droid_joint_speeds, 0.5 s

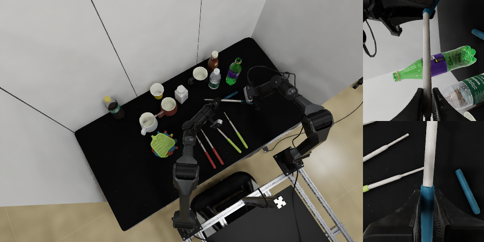R joints -8 99 -63 41 57 -101, 355 -242 143, 21 53 -82, 93 -36 1, 13. L joints -35 123 -82 62 -40 59, 409 -114 187, 33 -92 -21, 14 27 -95, 8. Camera 85 254 1362, 26 -13 -96, -49 -87 -1

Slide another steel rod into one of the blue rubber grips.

[0.00, 0.00, 0.00, 0.00, 0.00, 0.00, 1.00, 0.00, 0.00, 0.00, 0.01, 0.01, 0.00, 1.00]
